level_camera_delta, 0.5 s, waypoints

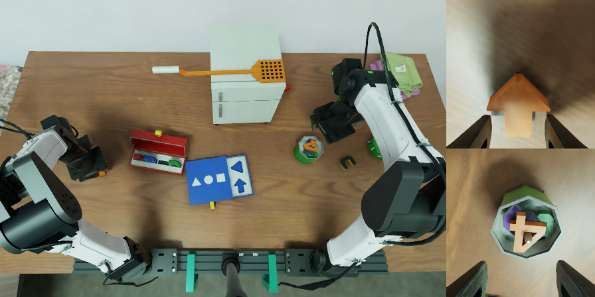R 298 659 285, 0 100 -3, 42 -3 -91, 48. L -389 773 202, 1 100 -2, 87 0 49, 39. Camera 794, 1 94 34, 100 -1 0

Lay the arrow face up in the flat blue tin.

R525509492500496500510 L500500500500500500472
